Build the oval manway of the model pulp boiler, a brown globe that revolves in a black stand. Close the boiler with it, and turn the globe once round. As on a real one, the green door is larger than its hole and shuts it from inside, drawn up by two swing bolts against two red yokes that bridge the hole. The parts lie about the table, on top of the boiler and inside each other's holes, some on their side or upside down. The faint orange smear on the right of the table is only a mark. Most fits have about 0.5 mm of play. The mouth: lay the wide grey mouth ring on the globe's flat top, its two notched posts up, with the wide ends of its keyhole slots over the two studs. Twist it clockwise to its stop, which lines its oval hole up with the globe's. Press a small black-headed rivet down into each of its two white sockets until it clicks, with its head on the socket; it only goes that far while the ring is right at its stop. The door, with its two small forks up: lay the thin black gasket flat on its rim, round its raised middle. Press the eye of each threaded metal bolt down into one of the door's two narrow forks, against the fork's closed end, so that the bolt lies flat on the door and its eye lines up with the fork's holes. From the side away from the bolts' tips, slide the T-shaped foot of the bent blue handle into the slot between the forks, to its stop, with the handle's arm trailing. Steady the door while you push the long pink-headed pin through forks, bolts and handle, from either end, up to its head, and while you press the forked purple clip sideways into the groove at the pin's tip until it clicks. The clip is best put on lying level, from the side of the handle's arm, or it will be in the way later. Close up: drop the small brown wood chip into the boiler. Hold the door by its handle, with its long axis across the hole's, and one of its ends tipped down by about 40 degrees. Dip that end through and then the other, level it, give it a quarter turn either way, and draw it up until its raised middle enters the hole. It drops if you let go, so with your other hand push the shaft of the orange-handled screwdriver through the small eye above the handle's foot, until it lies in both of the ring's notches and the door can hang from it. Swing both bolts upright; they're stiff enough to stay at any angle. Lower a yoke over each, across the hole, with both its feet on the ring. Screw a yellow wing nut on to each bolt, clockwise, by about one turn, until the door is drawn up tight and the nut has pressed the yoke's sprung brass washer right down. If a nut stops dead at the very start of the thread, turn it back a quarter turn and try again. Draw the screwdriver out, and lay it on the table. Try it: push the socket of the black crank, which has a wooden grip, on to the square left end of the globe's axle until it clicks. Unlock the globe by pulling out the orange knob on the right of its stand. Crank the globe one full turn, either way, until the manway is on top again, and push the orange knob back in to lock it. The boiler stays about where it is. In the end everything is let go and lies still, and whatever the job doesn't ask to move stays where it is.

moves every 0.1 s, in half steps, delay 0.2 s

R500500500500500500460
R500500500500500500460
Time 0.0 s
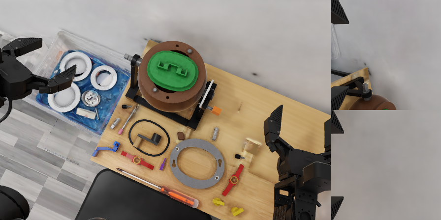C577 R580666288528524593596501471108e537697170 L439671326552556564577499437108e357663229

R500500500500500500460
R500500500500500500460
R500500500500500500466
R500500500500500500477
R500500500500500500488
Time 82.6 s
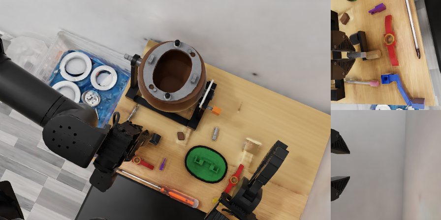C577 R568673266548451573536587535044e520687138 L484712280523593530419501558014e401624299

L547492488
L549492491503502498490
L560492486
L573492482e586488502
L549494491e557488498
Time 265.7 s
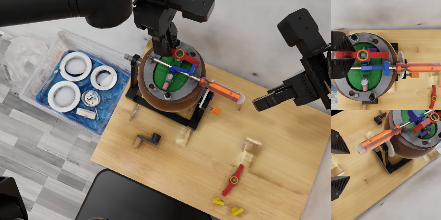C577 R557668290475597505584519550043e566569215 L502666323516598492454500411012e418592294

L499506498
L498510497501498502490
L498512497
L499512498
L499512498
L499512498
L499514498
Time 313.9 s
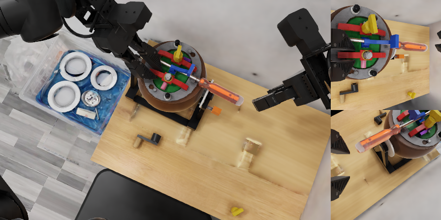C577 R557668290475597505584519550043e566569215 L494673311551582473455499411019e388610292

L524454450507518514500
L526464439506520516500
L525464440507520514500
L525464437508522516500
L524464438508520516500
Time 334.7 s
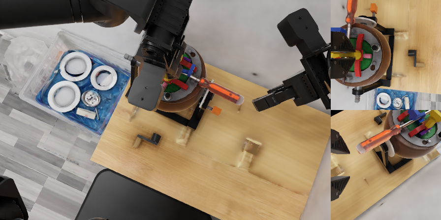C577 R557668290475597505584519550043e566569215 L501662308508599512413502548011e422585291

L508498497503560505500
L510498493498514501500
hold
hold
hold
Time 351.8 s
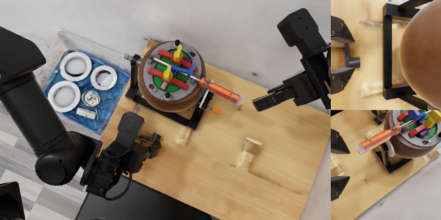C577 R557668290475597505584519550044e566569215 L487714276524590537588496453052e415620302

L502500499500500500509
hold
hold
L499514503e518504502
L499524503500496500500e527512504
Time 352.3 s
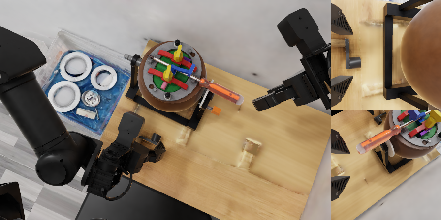C577 R557668290475597505584519550044e566569215 L487714276524590537588496453078e415620302

L498528504
L497518499
L498514501
L501514502500498500500
L498516501
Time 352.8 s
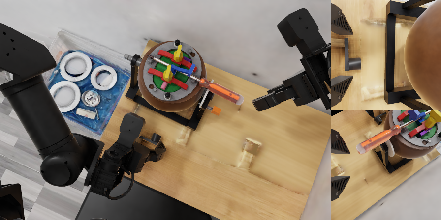C577 R557668290475597505584519550044e566569215 L487719276523590537589496455078e419623302

L498514501
L498514501500498500500e522504500
L501514502e524504500
L497512502
L497506502
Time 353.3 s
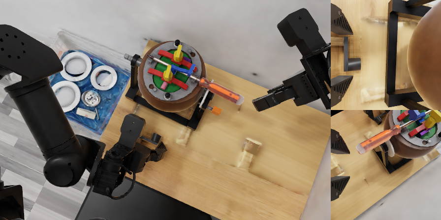C577 R557668290475597505584519550044e566569215 L487722276523590537590495456078e422624302

hold
hold
hold
L500500500500498500460
L500500500500498500460
L502500499500500500460
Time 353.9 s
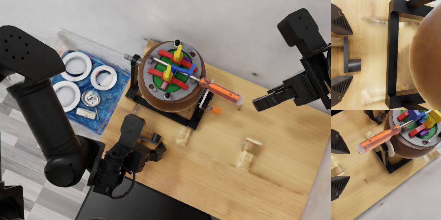C577 R557668290475597505584519550044e566569215 L487723277523590537590495456075e423625302

L501500502500500500460
L501500502500500500460
L501500502500500500460
L500480500
L500460500
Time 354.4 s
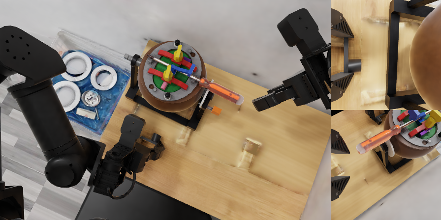C577 R557668290475597505584519550044e566569215 L487723277522590537590495457067e423624302

L501462526514510496490
L497476553529518493490
L481490566534518497490
L479494565532518498490
L479492565532520498490
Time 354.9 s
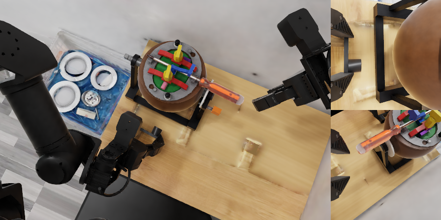C577 R557668290475597505584519550044e566569215 L487716283530583546586498449067e420619302

L478492563532520498490e486480497
L470492559532520500490e482480495
L465492555531522503490
L459490550531522506490
L454490546530522509490
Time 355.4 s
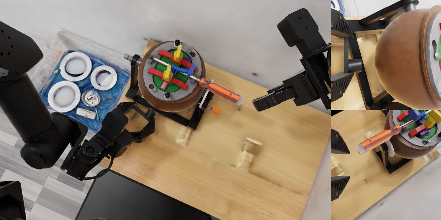C577 R557668290475597505584519550044e566569215 L483713297544567560574512433067e416614301

L448490537529522512490
L445490532529522514490e455472487
L439490527528522517490e453468484
L436486524527520515490
L435488522527520518490
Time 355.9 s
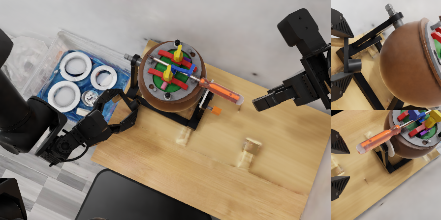C577 R557668290475597505584519550044e566569215 L473710304553555565557533425067e409608299

L434490520525522519490
L439488520527522518490e469468480
L438488522528520517490e461470478
L447482526528520517490
L455480530530518516490
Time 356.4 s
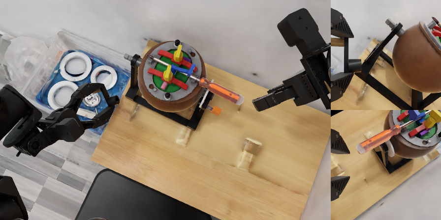C577 R557668290475597505584519550044e566569215 L457707308560547565532560427067e403599295

L469478533533518514490e476480482
L477478534532518512490e467482479
L494468541534516508490
L503466544536516507490
L517464544535514505490e473494485
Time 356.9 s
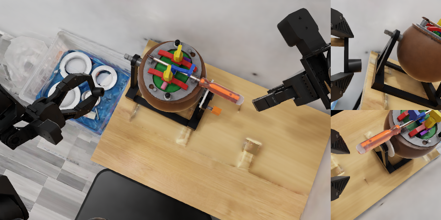C577 R557668290475597505584519550044e566569215 L449702316566537565511581443067e398595291

L525464548537514504490e460498484
L533456553538512499490
L536458553538512499490
L536460550537512502490e475514495
L535462549537514502490e466518492
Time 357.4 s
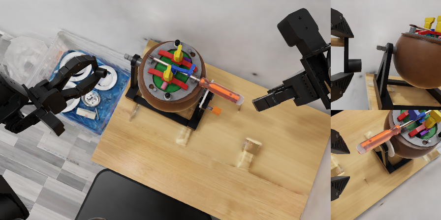C577 R557668290475597505584519550044e566569215 L453694326573520565502595468067e394594289

L532466534528508498490
L527480515516504499490
L523490502507502500490
L520494501504502499490e474512491
L517494500504502499490e469516490
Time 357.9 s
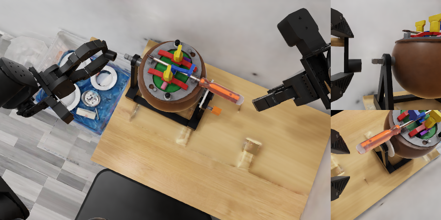C577 R557668290475597505584519550044e566569215 L462686335579504562499600494067e390597288

L512490504506500498490
L516490502506502498490
L514494500
L512496499504502499490e485510496
L506496501e485508496
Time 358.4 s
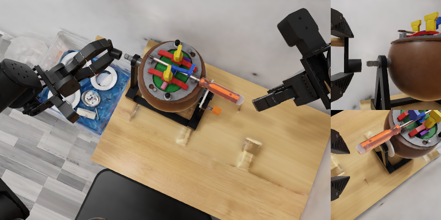C577 R557668290475597505584519550044e566569215 L465685335580502560499600499067e387599287

L501496502
L501496502
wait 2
R494500499499496498500e496502505
R479504497496484493500e491506516
R457508500491470487500e486512529
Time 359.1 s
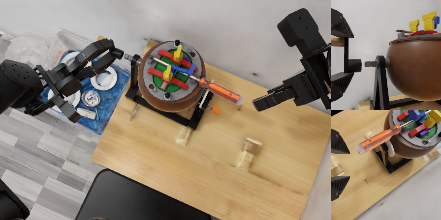C577 R557668290475597504584519550044e566570215 L466684335580501560499600500067e385600287

R436510505492458484500e479518541
R424504515495452482500e476522543
R419498523498452479500e474524544
R415492531503456483500e475524541
R417488531505464487500e479522536
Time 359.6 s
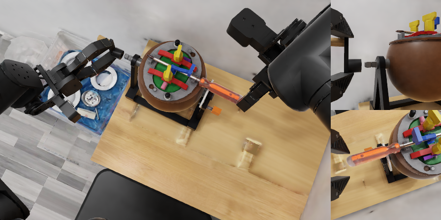C577 R547669292491599494567510573044e562573222 L466684335580501560499600500067e385600287

R433486526506472491500e483520528
R453490517505482497500e490512517
R479496505502494499500e497506507
R493500500
R496502498
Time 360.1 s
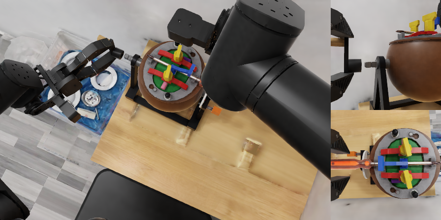C577 R533665299502600498548500588044e558577229 L466684335580501560499600500067e385600287

hold
hold
R500518500e502506503
R502548499e505516511
R502558496e506520513
R501536494e503512508
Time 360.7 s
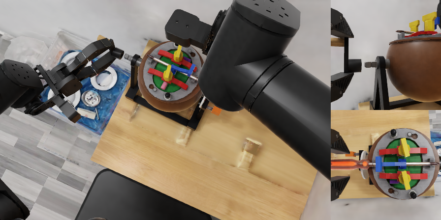C577 R532668300502600499548500588044e557578230 L466684335580501560499600500067e385600287

R501512497
hold
hold
hold
R500500500500500500460
R500500500500500500460
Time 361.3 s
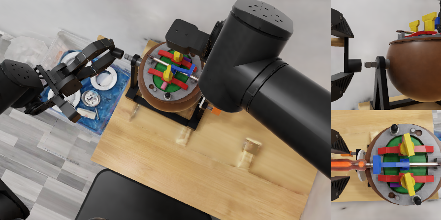C577 R532673299502600498548500588044e558580231 L466684335580501560499600500067e385600287

R500500500500500500466
R500500500500500500476
R500500500500500500476
R500500500500500500476
hold
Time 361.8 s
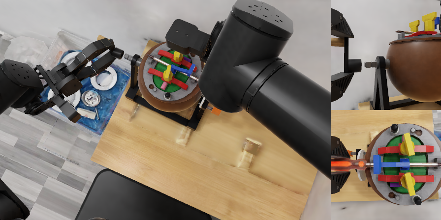C577 R532673299502600498548500588025e558579230 L466684335580501560499600500067e385600287

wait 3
R511500495e500490493
R537502483499496498490e499468474
R562500470e499452460
R563498468e499460462
R538498482498504497490e499480481
R512496497
R503498501
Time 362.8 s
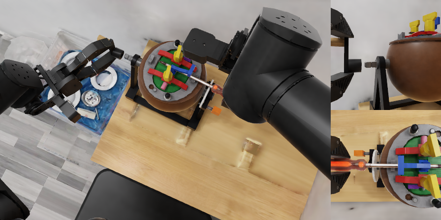C577 R541674295503600498546501589026e558573225 L466684335580501560499600500067e385600287

R503498501
R503498501
R504498502
R504498502
R501498502
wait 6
R522498493e499490488
R556498476501498497490e502472467
R570496468e505470461
R542498477e504484478
R512500492
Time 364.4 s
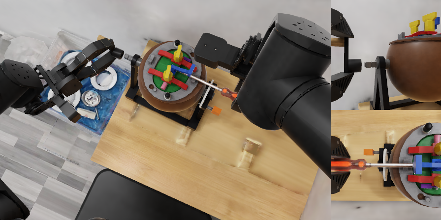C577 R548674292504600498545500589025e558569221 L466684335580501560499600500067e385600287

R496502498
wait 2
R521492488498500497490e495490489
R561476466497500495490e491470465
R574470460496500493490e491464455
R548480475e497480473
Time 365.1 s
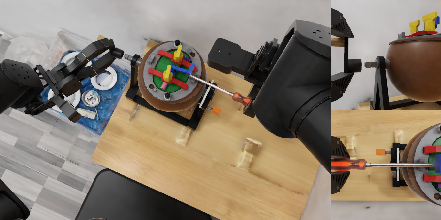C577 R554672288505600497546500589025e558566217 L466684335580501560499600500067e385600287

R512494492
hold
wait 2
R496494483500504500490e500492486
R495476446501514497490e493472457
R493458404500522493490e482454423
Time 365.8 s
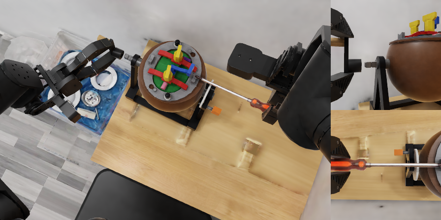C577 R562669284508600495547501589025e556562211 L466684335580500560499600500067e385600287

R496452375499526488490e476448403
R499458373498524487490e475458406
R500472411498516489490e483474432
R502488463499506496490e492490470
R500498493
